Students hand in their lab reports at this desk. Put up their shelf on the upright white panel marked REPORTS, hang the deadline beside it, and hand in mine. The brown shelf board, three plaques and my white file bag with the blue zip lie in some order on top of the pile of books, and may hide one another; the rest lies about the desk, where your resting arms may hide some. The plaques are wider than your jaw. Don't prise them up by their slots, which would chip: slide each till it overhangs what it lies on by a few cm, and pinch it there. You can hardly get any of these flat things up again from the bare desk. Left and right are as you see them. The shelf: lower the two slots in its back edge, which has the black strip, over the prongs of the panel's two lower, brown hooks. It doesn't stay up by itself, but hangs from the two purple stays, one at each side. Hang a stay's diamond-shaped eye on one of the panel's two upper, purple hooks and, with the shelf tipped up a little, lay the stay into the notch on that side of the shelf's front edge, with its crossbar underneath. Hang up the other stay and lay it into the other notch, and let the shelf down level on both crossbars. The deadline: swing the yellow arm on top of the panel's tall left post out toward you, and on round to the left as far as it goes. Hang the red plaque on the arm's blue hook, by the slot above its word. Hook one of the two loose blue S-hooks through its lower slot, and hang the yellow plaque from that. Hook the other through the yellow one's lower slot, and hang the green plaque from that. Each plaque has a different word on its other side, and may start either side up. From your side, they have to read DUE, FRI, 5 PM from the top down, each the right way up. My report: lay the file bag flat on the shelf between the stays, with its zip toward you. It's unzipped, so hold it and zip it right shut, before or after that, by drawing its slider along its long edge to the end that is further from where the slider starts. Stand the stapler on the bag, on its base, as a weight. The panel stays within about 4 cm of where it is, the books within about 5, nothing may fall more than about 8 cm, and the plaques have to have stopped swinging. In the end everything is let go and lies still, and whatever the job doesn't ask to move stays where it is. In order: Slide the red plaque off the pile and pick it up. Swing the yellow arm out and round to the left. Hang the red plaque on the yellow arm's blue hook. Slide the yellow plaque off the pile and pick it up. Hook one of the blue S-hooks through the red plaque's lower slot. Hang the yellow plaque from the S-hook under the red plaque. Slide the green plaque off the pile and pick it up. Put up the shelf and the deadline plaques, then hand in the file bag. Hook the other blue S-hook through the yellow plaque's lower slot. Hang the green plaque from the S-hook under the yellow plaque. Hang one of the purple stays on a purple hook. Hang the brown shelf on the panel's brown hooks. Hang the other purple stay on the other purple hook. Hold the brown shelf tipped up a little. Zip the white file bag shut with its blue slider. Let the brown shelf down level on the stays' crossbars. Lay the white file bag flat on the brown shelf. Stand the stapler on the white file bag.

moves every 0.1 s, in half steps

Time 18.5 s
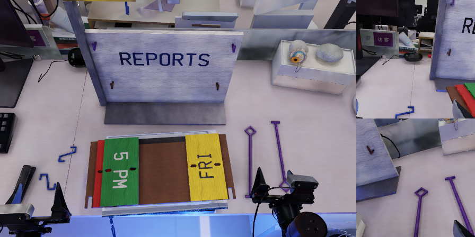C560 R571692320494518598596527501088 L424677304497497600600493503088

L513504505484508514472
L525508513469516527472
L544510521449528545484
L554516524436534558500
L562522525426548569500
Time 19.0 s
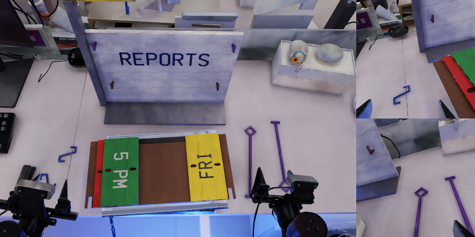C560 R571692320494518598596527501088 L433678309511533594596520482061

L562530525422554574500
L564532521420566572500
L561530516420572568500
L557528512421578560500
L559524508422582552500
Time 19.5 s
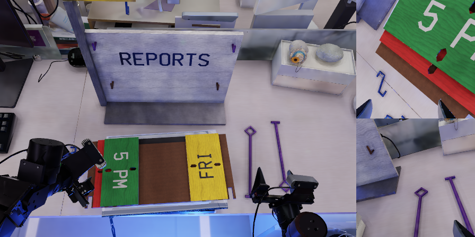C560 R571692320494518598596527501088 L448683317518587545553530421061

L552522502429578541500
L543518494436572533500
L527512489449554525500
L520506486462542518500
L508500485477522510500
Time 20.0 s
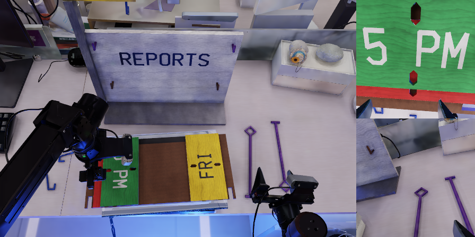C560 R571692320494518598596527501088 L457687320508600501508501400061

L499498486489510505500
L495496487494502501500
L495496489
L497496492
L497498492
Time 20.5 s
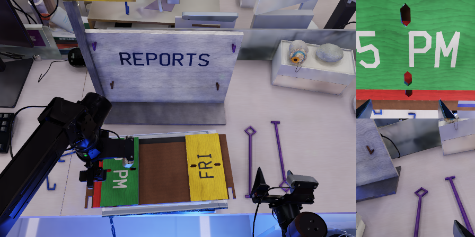C560 R571692320494518598596527501088 L458687319507600498506498400061

L497498494
L498498496
hold
hold
hold
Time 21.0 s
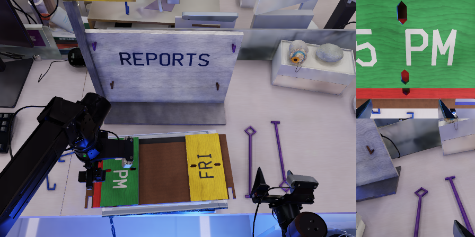C560 R571692320494518598596527501088 L457687318507600497506497400061

hold
L488516501
L476530501
L476534503
L487526505
L498520504
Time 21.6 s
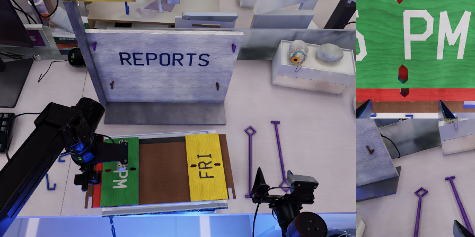C560 R571692320494518598596527501088 L453693318507600496506496400061

L502520502
L502512502
L502504502
hold
hold
L518500502
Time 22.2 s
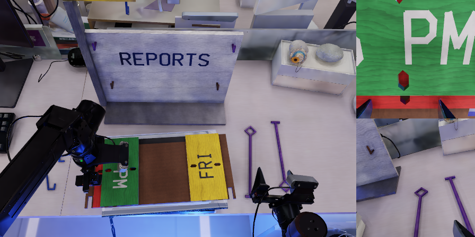C560 R571692320494518598596527501088 L454695318507600497506497400061

L536500502
L546500503
L546502503
L544500505
L546500503
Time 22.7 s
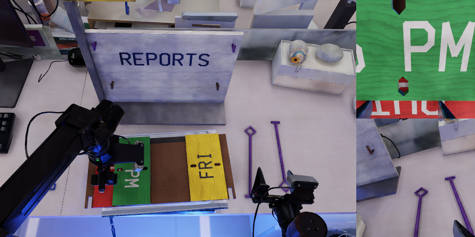C560 R571692320494518598596527501088 L464694319507600498505497400061

L544500503
L544502503
L542502502
L542502502
L526502501
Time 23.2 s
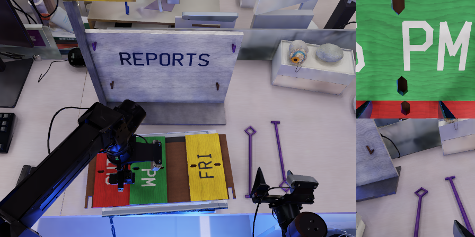C560 R571692320494518598596527501088 L475694319507600498504497400061

L510502501
L496482502
L490464503
L485468508500482502500
L485484510498470502500
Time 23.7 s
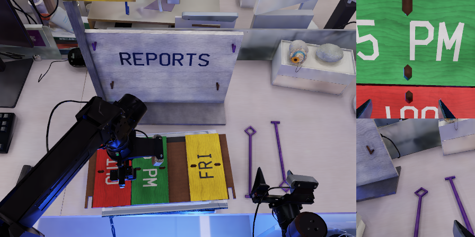C560 R571692320494518598596527501088 L474688320508600499510498401061

L482498520498450502500
L481502528498436500500
L476504540500414500500
L473504547502400498500
L470502551502390498500
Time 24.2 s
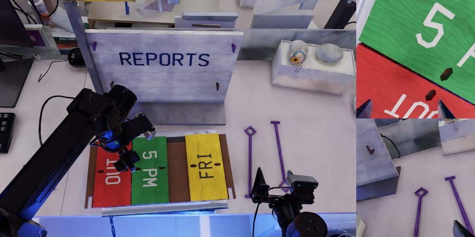C560 R571692320494518598596527501088 L470688328508600503563497423061

L468502553502386498500
L471502549500392498500
L473504545500398500500
L478502536500418500500
L479504526500436502500
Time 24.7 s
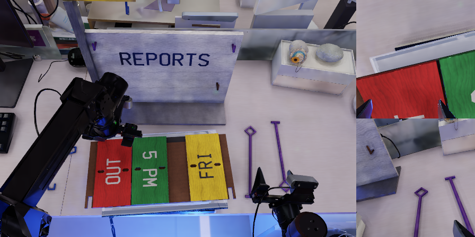C560 R571692320494518598596527501088 L465688338505600508599496485061

L484502518500454502500
L486502515500464502500
L491504509500478502500
L491504505500490504500
L494504503
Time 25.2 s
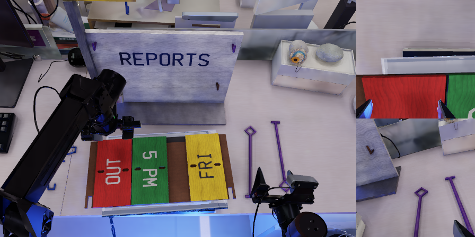C560 R571692320494518598596527501088 L463688340504600508600496504061

L494502503
L494502503
L494502503
L496504504
L498502502
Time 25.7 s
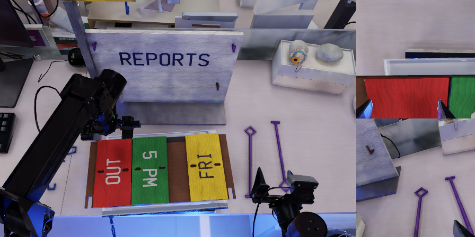C560 R571692320494518598596527501088 L463688340502600508600498504061

hold
hold
hold
L498514518
L498526536500500498500
L498532536
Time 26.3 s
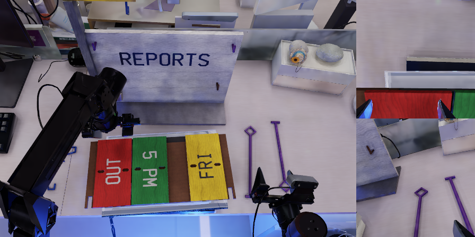C560 R571692320494518598596527501088 L462692344501600508600498506061

L501528526
L507520513
L508520505
L506514501
L504504500
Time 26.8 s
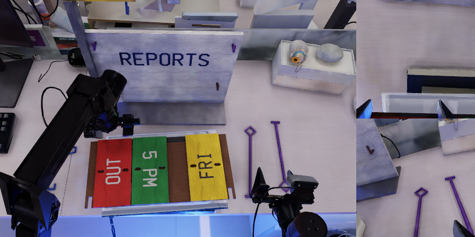C560 R571692320494518598596527501088 L461697346501600508600498506061

L506496481
L509496457
L510490445
L512492441
L510496441
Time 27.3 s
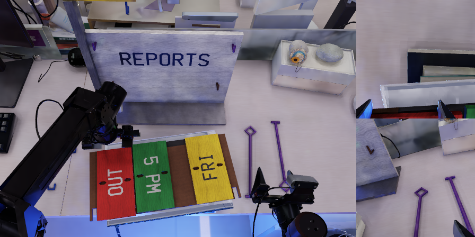C560 R571692320494518598596527501088 L462696336501600509600498505061

L510498443
L508498463
L506498483
L505484494
L502468496
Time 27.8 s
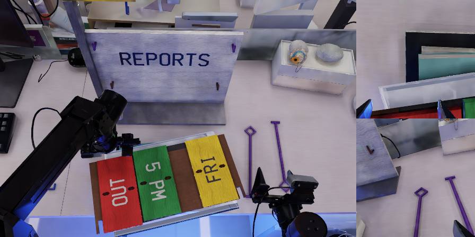C560 R571692320494518598596527501088 L462694331502600510600498505061

L502460498
L502464498
L500482496
L502494496
L502502496
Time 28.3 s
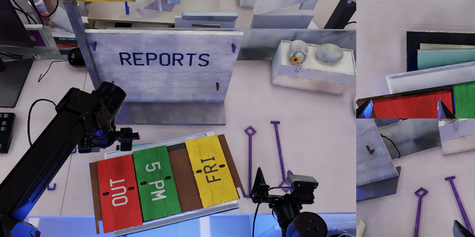C560 R571692320494518598596527501088 L462688331502600509600498505061

L504502496
L504500496
L504500498
L502500498
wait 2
R471488485483492504487
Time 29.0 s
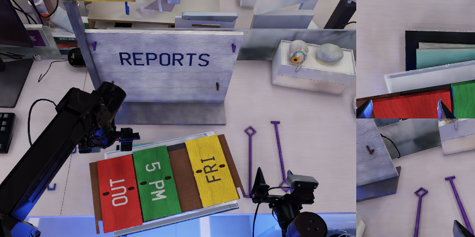C560 R571691319493519598596527502085 L463688331503600509600497505061

R445478470467482509487
R415466451447474510492
R402470437430470511500
R393476428423470506500
R391486426422474498500
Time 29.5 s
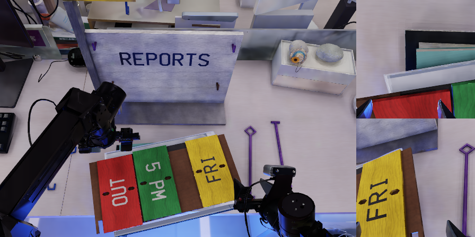C560 R547681307467558575592537512075 L463688331503600509600497505061

R390498422425478486500
R392504422430480476500
R396514423437482465500
R396522423444482458500
R403530425455482453500
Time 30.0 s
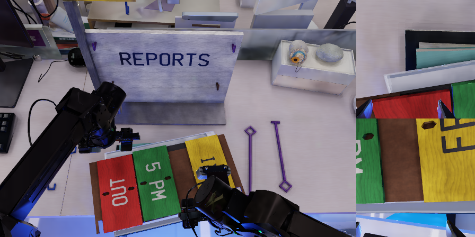C560 R518683290476593529597520516075 L463688331503600509600497505061

R413532432465484452500
R439530449476488459500 L498500516
R460528462481492470500 L495500532500502500500
R484532480490496481500 L494502542502504500500
R495542489493498489500 L492500539
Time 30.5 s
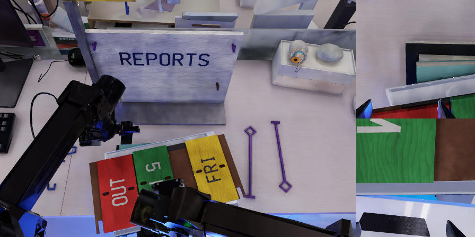C560 R504691281497599512597500523075 L462688337503600509600497504061

R504546500499500494500 L495500524
R503546506 L497500508
R494528517500502498500
R485512527500506498500
R477502526500510498500
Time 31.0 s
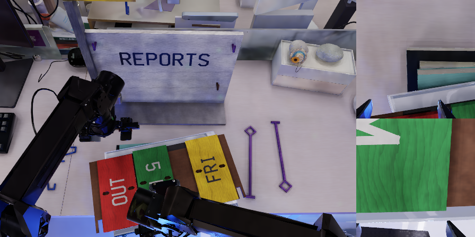C560 R502698284499599511598499520075 L462688339503600509600497504061

R473498523500514498500
R473498525502518498500
R475498526502518498500
R477498526502518496500
R479498524502518496500
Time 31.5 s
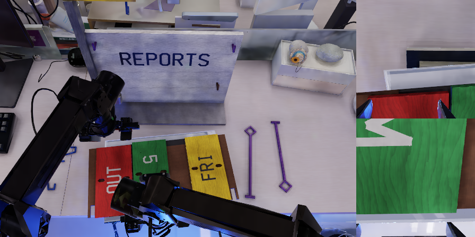C560 R494698288500600509600499510075 L462688339503600509600497503061

R490498519504512496500
R500496520506508497500
R505486509508506497500
R504478498508506499500
R506460497508504499500
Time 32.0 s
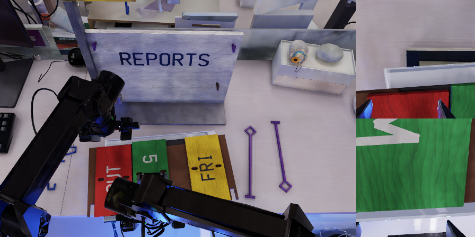C560 R492697288501600510600499506075 L462688339503600510600497503061

R509444495506502499500
R511438489
R513440487
R515464492501502494500
R515486496501502494500
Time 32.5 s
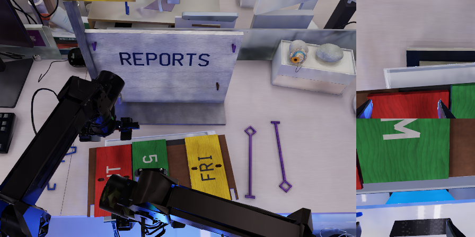C560 R492685286499599512600500505075 L462688339503600510600497503061

R514500498499502494500
R510500499
R510500499
R510498499
R506498499
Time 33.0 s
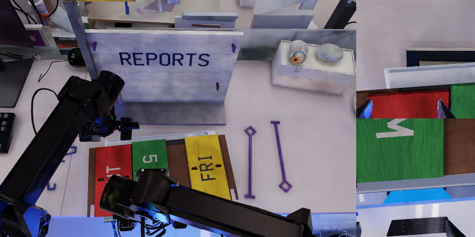C560 R493685286501599511600499504075 L462688339503600510600497503061

hold
hold
hold
R502504504507478507460 L499518508496494502500
R499508506512456515460 L500536516492488501500
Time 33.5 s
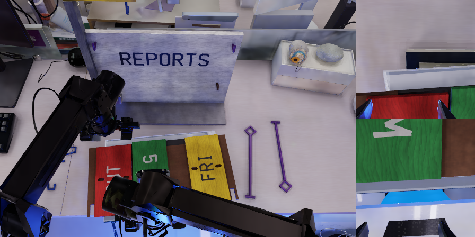C560 R494686286499599513599499511052 L462690340502600508600497504061

R495508508521426528466 L499540510492488501500
R487508511526406537485 L500530502496492500500
R481510512540392538494 L502512500
R473510511550386540500
R467508505564386537500 L502496502
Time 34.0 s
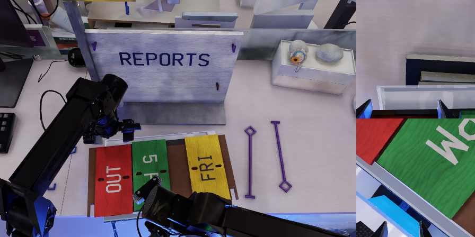C560 R495691288462590524565507576028 L462696341501600505600498508061

R464504502573388536500 L500494500
R460500500585396533500 L502494482
R458496496593402534500 L504496466
R456490493603412533500 L504496458
R455484489609418534500 L509498455
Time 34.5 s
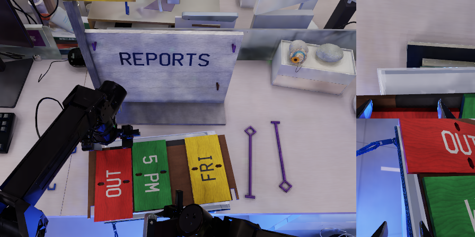C560 R491697287426559531501455589028 L462695335502600505600498509061

R453478485615430532500 L507500456
R456474481621438531500 L504500458
R460470480615454530500 L503500476
R464464478605464531500 L501500492
R472462483583474529500 L500486502
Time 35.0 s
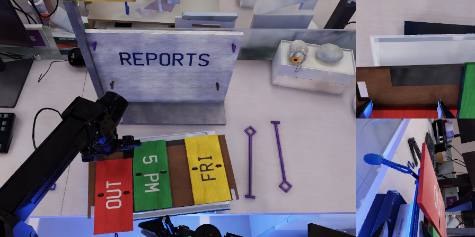C560 R483699284407521529486404525028 L463695328502600506600497509061

R481462486566482523500 L498468502
R489466489538488518500 L498462504
R495474491517494512500 L496468500
R499482494505496507500 L496486498
R501488494504496504500 L496498498
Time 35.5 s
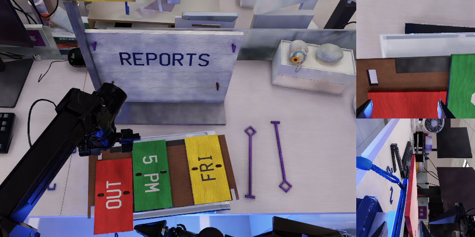C560 R481696283404508528492400503028 L463687329503600507600497509061

R501490494504496504500 L498504498
R499490494 L498504500
R498492496
R500496498
hold
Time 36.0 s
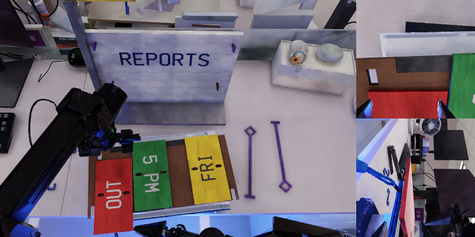C560 R481694282404506526494400502028 L463688329502600506600497509061

hold
hold
hold
R481502506 L506474519513490493479
R465502512 L510446539528478485479
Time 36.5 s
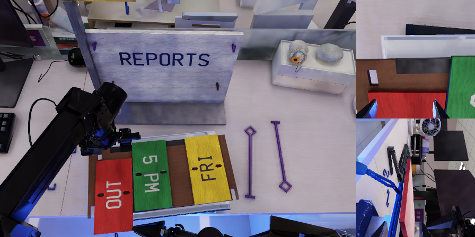C560 R479694283404506526494400502028 L464686330503600509599495512047

R456500515 L517412564547464475488
R456504515 L522390579560456468500
R473506509 L525378587565452461500
R490506503 L525376589565452457500
R500504500498502498472 L527374587561454452500
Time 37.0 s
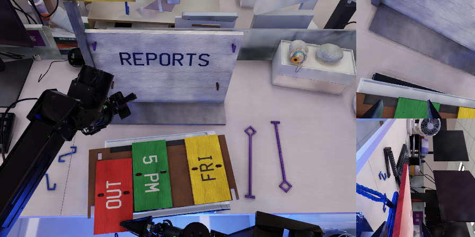C560 R472695285404506526494400502021 L468662348516582554585460535041

R500502500498502498472 L527374587560456448500
R500502502500502500485 L525372587558458442500
R500502502500502500495 L525366587561460438500
L523364585559464434500
L523362583560468430500
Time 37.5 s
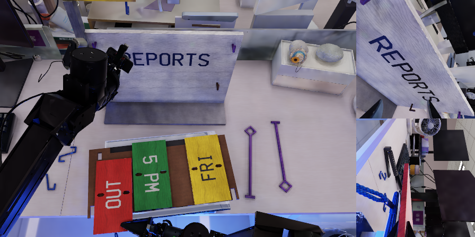C560 R472695285404506526494400501005 L474636367521542588546416529041

R502480500 L522370581556474429500
R502458500500500504496 L520372575554478431500
R500440500501500508496 L516392556544482444500
R498430500503500510496 L512412539535486455500
R498426498503498510496 L506446519521494474500
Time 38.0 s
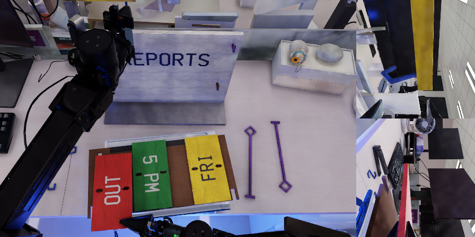C560 R473685285404503527497400501005 L478616382515505599504400505041

R498428498503498510496 L501470506511498487500
R498454498503498508496 L498482498507500495500
R498478498 L500484498506500497500
R498490496 L500484498506500499500
R498490496 L500486498
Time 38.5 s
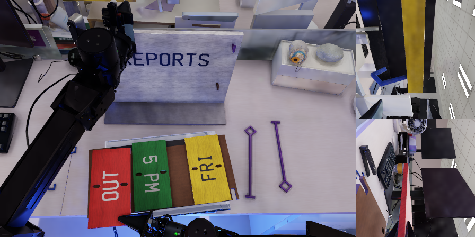C560 R473679285404500528500400500005 L478614383514502599501400502041

R498490498 L500490498
R498490498 L500494498
R498490498 L500496498
R498490498
R498494500
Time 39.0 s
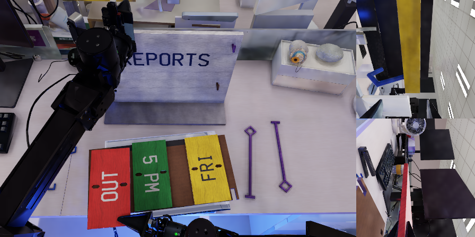C560 R473678285404499527501400500005 L478613383514501599501400501041

R500496500
hold
hold
hold
hold
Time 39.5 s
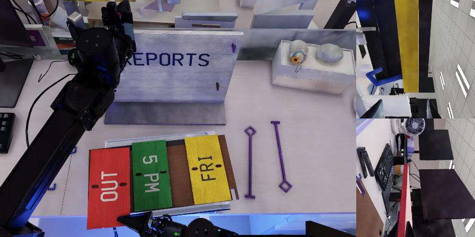C560 R472677285404499527501400500005 L478613383514501599501400501041

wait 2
L504498521
L508494541
L510500553
L510516557494502501500
L506518537494502501500
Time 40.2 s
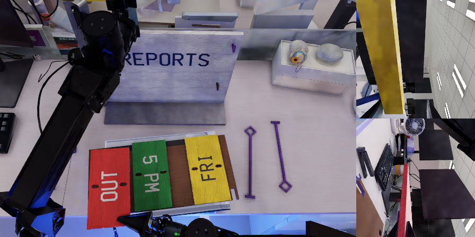C560 R472677285404499527501400500005 L480610391514498599500400498041

L504518515494502501500
L504510504496502500472
L502506504498500500472
L504510504498500500483
L502500502502500498495
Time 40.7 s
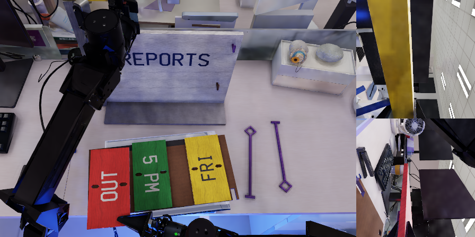C560 R472677285404499527501400500005 L480612392514501599501400501018

L500498502502500498495
L502498502500502498495
L502498502500502498505
L504500500
L503500474502524500500
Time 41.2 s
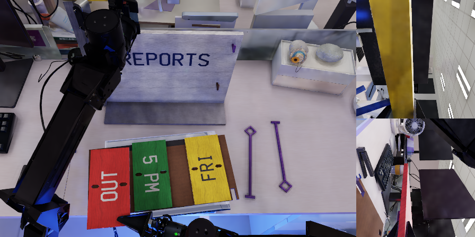C560 R472677285404499527501400500005 L480612392515501599500400501018

L500500448502544502500
L494502427500560504500
L488502424500562504500
L478502423500564504500
L470504424500564504500
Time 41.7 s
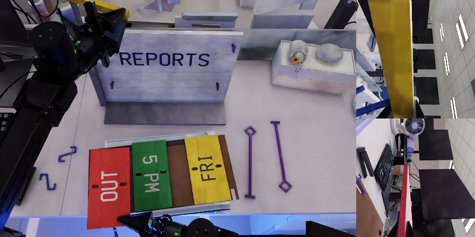C560 R472677285404499527501400500005 L477612376559500581500400500017

L461504430500564504500
L455504433500564504500
L446504440498554502500
L441504446498542502500
L434504455498524502500
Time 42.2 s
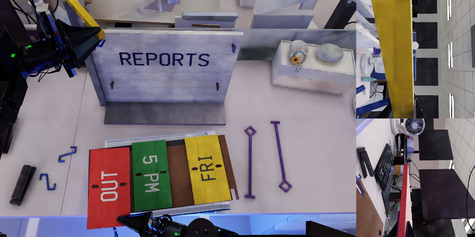C560 R472677285404499527501400500005 L465612362588500548500400500018

L430502460498512502500
L429502470
L432502479
L457500489
L478500496
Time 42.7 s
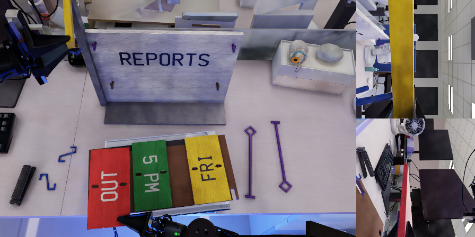C560 R473677285404499527501400500005 L452612356590500544500400500017

L494500499
L492500501
L494500501
L494500499
L494500501
L494500499
hold
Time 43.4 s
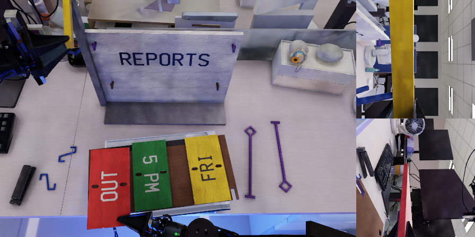C560 R473677285404499527501400500005 L452612356589500545500400500018

hold
hold
hold
L500500500498498500519
L500500502498498500519
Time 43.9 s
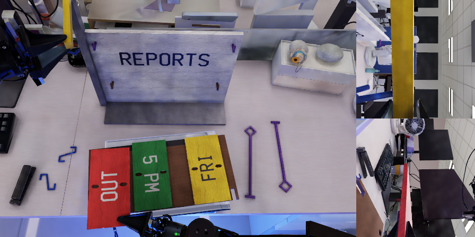C560 R473677285404499527501400500005 L451612356589500546500400501029

L485502490500498500513
L468504479
L474502477502486500500
L496500479502474500500
L516500482502452498500
